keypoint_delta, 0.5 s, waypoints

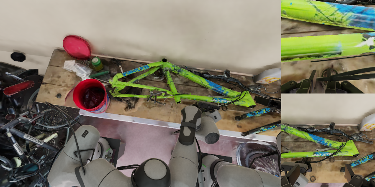R 536 605 161, 8 88 47, 99 -1 -14, 88. L 398 993 223, 17 75 64, 96 0 -26, 24. Camera 1007, 0 96 29, 100 0 0

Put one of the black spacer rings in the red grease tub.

L500500500478500506523500494
